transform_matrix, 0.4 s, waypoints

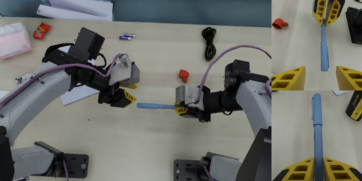R 184 -133 92, -1 77 -63, 100 0 -1, 10. L 206 5 143, -13 -81 -58, -96 -3 26, 40. Camera 14 -15 796, 29 2 -96, 5 -100 0
right matrix: 0.007 1.000 -0.006 0.184 0.633 0.000 0.775 -0.133 0.775 -0.010 -0.632 0.092; gripper: 0.010
left matrix: 0.231 -0.964 -0.133 0.206 -0.592 -0.031 -0.805 0.005 0.772 0.264 -0.578 0.143; gripper: 0.040

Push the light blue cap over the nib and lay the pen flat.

right matrix: -0.003 1.000 -0.009 0.174 0.662 0.009 0.749 -0.138 0.749 -0.004 -0.662 0.030; gripper: 0.000
left matrix: 0.183 -0.983 0.030 0.213 -0.416 -0.105 -0.903 0.047 0.891 0.153 -0.428 0.122; gripper: 0.064
